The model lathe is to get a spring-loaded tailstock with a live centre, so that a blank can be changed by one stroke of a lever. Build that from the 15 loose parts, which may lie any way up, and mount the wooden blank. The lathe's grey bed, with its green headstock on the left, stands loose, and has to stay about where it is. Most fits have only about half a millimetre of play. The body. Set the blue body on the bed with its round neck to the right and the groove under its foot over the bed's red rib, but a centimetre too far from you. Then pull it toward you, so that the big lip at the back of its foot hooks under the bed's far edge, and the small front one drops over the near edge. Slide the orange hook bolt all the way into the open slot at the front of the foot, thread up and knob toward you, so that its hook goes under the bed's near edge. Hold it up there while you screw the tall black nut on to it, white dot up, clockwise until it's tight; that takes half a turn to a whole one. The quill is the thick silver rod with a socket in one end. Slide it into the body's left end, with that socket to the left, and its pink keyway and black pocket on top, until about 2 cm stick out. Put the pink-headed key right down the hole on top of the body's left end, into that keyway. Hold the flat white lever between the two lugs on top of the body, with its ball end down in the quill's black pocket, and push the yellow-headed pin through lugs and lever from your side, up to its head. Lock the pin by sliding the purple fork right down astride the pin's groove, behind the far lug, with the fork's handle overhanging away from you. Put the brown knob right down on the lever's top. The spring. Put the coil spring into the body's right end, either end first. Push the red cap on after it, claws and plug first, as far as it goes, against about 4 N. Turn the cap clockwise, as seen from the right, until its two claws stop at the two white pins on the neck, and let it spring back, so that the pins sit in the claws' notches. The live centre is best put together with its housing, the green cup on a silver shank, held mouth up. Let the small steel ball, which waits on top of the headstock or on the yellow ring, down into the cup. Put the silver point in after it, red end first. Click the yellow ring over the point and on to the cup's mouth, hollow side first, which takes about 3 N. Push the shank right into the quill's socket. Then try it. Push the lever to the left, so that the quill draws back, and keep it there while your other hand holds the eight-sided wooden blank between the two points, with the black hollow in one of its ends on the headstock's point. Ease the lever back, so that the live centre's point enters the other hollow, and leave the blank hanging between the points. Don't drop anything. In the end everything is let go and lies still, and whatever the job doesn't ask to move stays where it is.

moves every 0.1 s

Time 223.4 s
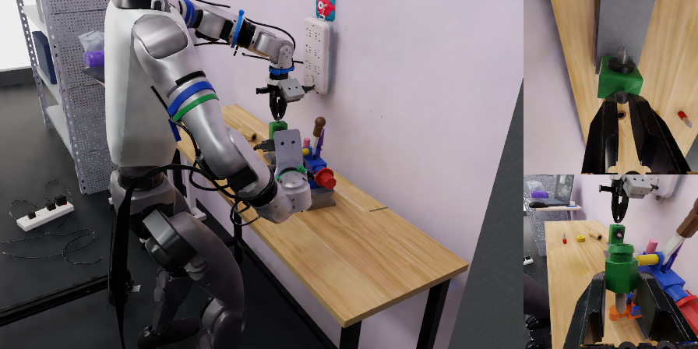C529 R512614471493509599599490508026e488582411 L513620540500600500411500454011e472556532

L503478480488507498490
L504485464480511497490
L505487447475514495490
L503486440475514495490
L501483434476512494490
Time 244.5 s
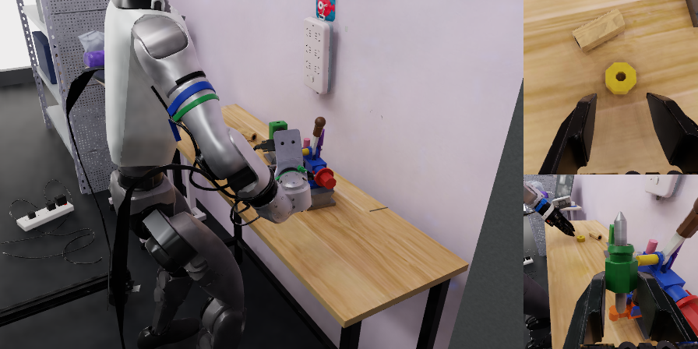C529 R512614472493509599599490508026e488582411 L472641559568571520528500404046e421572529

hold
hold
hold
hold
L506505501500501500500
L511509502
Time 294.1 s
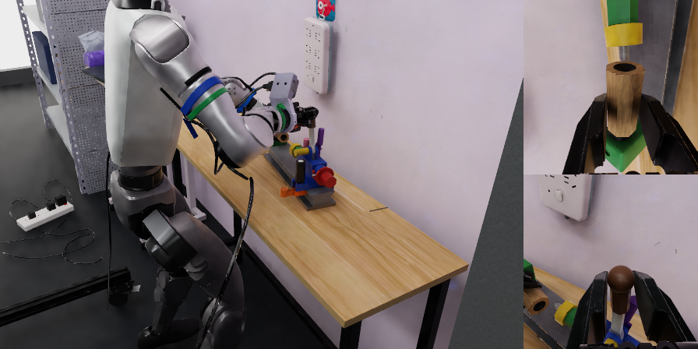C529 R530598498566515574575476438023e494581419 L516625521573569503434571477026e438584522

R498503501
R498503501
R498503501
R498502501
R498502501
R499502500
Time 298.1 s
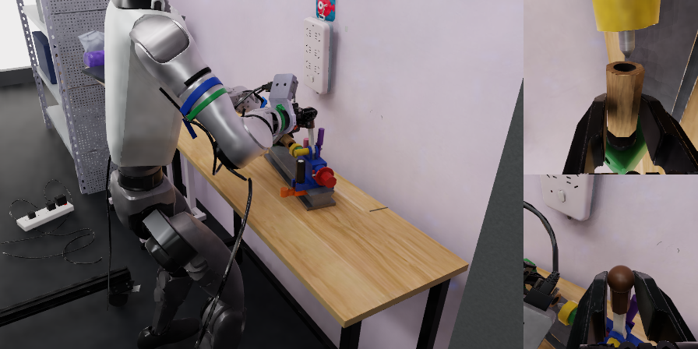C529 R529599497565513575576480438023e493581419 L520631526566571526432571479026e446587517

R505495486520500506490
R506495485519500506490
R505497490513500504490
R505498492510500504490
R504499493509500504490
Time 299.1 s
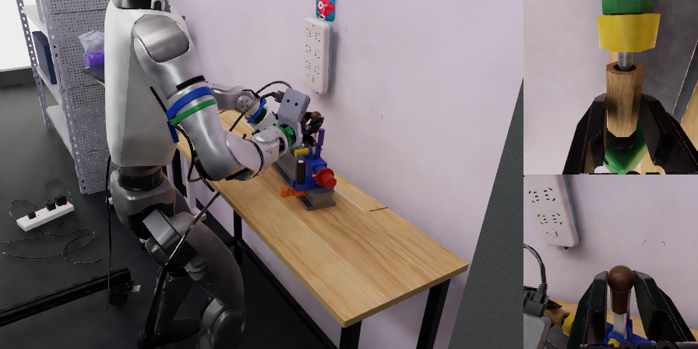C529 R532598489564493576576512437023e486585416 L520630526568570523434572476026e445587517

R504499495506501503490
R502499497503500502490
R502499498
hold
hold
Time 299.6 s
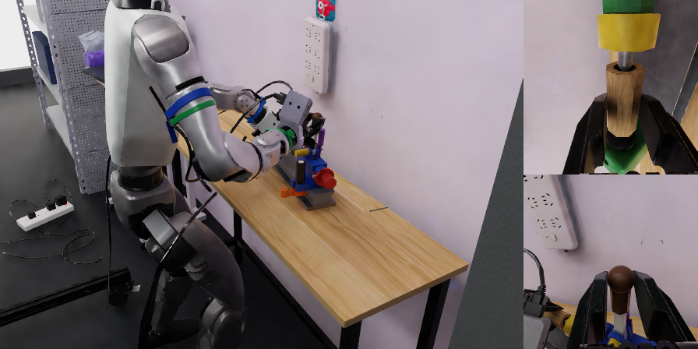C529 R532598488564492576576515437023e485586416 L520630526568570523435572476026e445587517

hold
hold
hold
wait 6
R500499500501500499514 L499500500
R500499500501500499511 L500499498
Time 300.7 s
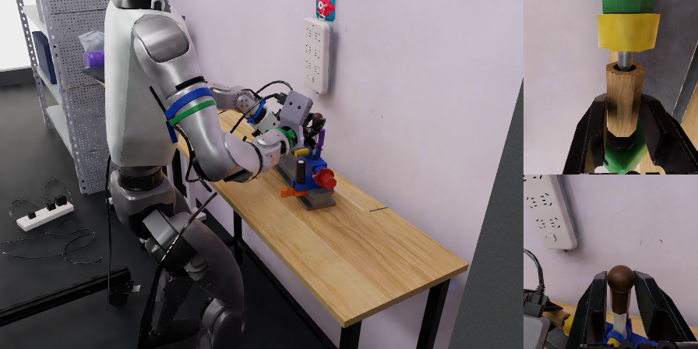C529 R533598488565493576576515437029e485585415 L520630526568570523435572476026e445587517

R498500498500500500509 L500499499
R494496497
R490497492
R487498488
R487497488
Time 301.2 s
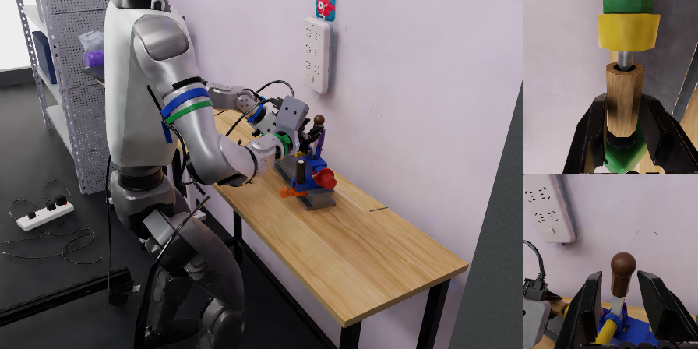C529 R530600484565495575575516436033e483585412 L520630526568570523435572475026e445587517

R488495490502499498500
R490495494502499498500
R493495496
R495495499
R497496500
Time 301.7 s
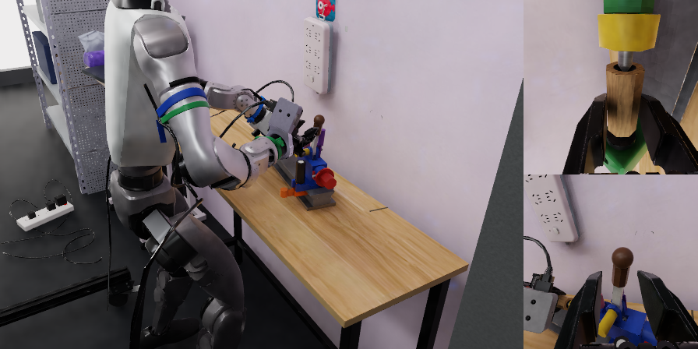C529 R527599481565494575575516436033e481585409 L520630526568570523435572475026e445587517

R498496501
R498497501
R499497501
R499497501
R499498501
R499498500
hold
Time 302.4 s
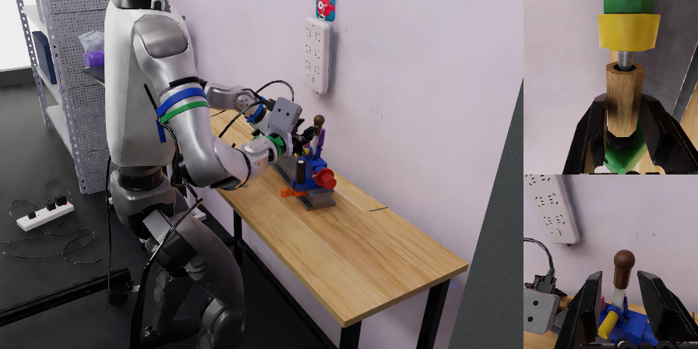C529 R527599481565492576576516437033e481585409 L520630526568570523435572475026e445587517

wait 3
L500500499499501500514
hold
hold
L500501499500500500490
L499501500500500500489
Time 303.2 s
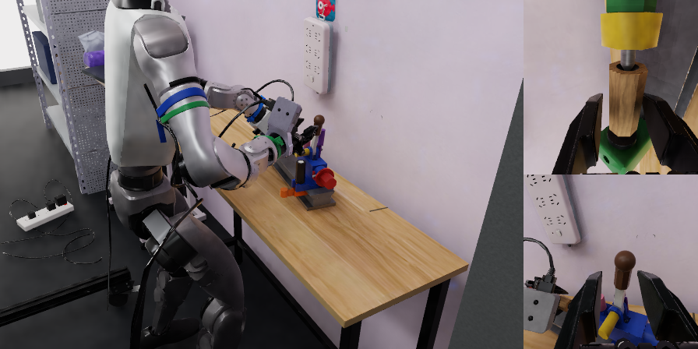C529 R527598481565492576576516437033e481584409 L520630526568569523435572475032e445587517

L499501500500500500493
hold
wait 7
L500500500500500500508
L500500500500500500508
L500500500500500500505
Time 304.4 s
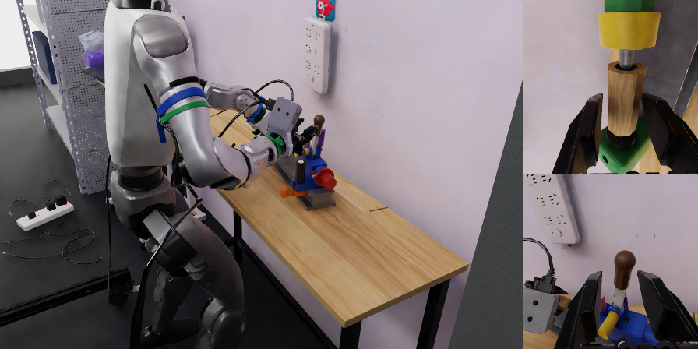C529 R527598481565492576576516437033e481584409 L520630526568569523435572475035e445587517

hold
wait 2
R496499496500500500510 L498498499
R493497491500500500510 L496495499501499501500
R487494485500500500534 L491489497
R484491482501500500529 L489484497
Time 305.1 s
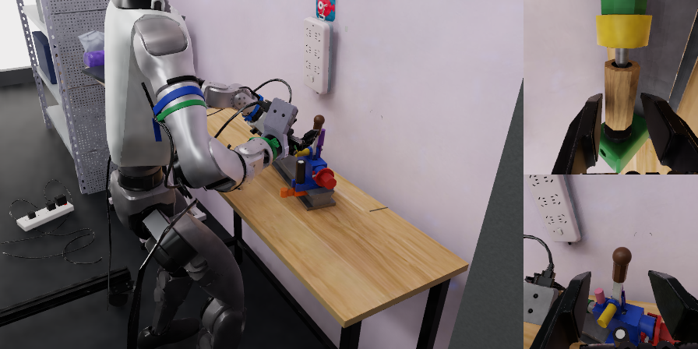C529 R524598477565493576576516436062e480583406 L517629525567571523434571474035e443587517

R485491485501500500524 L485479495
R489491490501499499509 L484474493
R494494496 L482468492502501499534
R497497499 L482463492502501499534
L486467493501500498531
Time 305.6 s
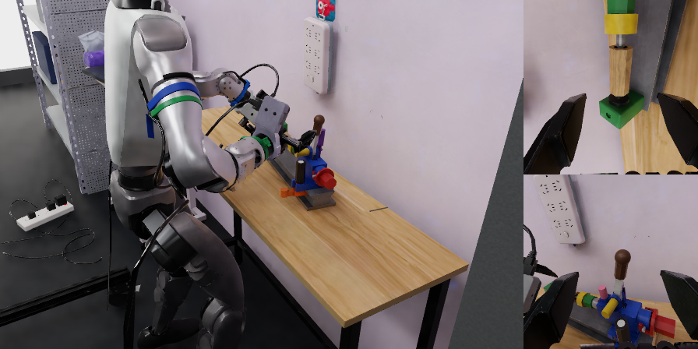C529 R520595474564492576576515437078e478580401 L509618523567571523433571476069e436586520

L489474494500500498514
L494486497500500499506
L497493499
L499498500
L499498501
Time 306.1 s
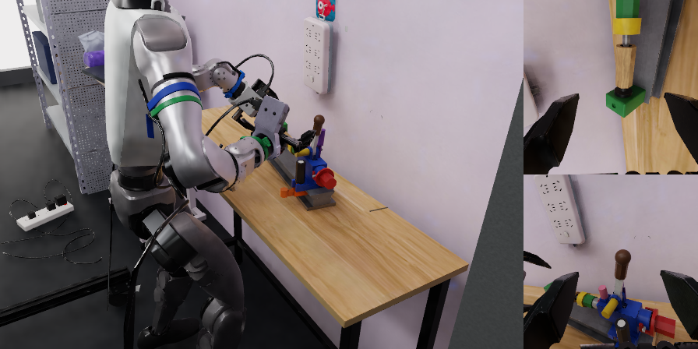C529 R520595474564492576576515437078e478580401 L507613521567570522434571476079e434585520

hold
hold
hold
hold
hold
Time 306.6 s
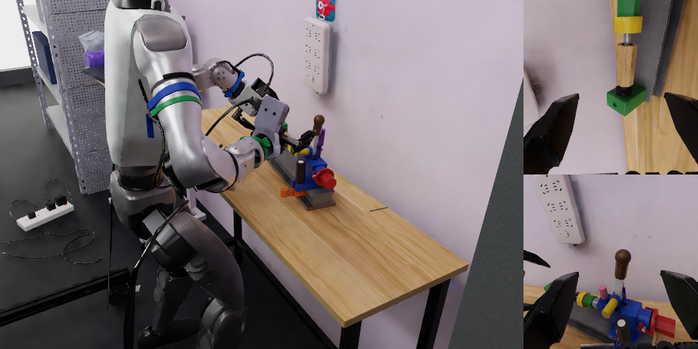C529 R520595474564492576576515437078e478580401 L507613522568570523434571476079e434585520

hold
hold
hold
hold
hold
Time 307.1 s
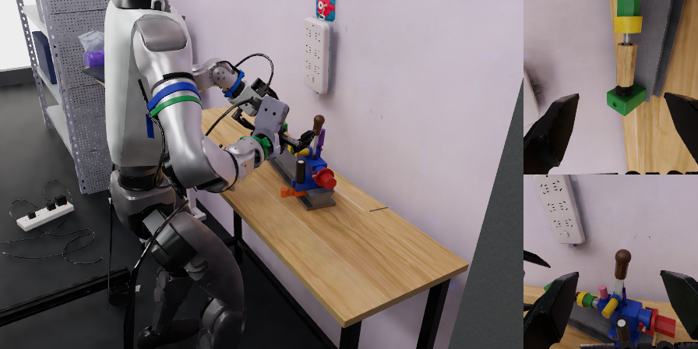C529 R520595474564492576576515437078e478580401 L507613522568570523434571476079e434585520

hold
hold
hold
hold
hold
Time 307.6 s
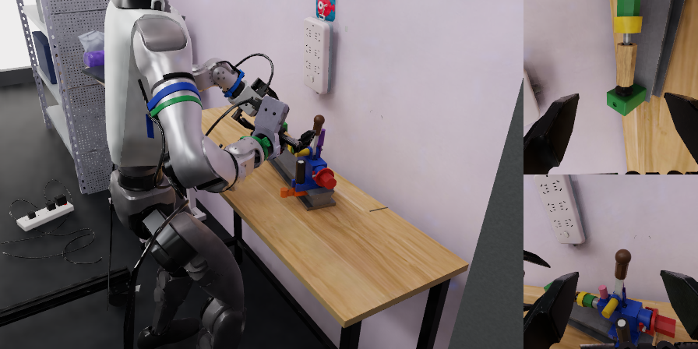C529 R520595474564492576576515437078e478580401 L507613522568570523434571476079e434585520

done
